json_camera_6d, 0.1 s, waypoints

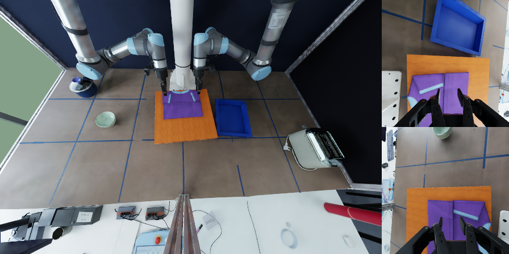R -184 -247 771, -1 69 72, -13 -72 69, 49. L 54 -268 798, 0 70 72, 13 71 -69, 50. Camera 815, 5 -41 -91
{"right": {"position": [-0.184, -0.247, 0.771], "rotation": [-0.991, 0.086, -0.099, -0.131, -0.716, 0.686], "gripper": 0.049}, "left": {"position": [0.054, -0.268, 0.798], "rotation": [0.991, -0.095, 0.092, 0.132, 0.709, -0.693], "gripper": 0.050}}

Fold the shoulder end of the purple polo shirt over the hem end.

{"right": {"position": [-0.183, -0.251, 0.766], "rotation": [-0.991, 0.089, -0.095, -0.130, -0.729, 0.672], "gripper": 0.050}, "left": {"position": [0.053, -0.272, 0.794], "rotation": [0.991, -0.093, 0.094, 0.132, 0.725, -0.676], "gripper": 0.050}}
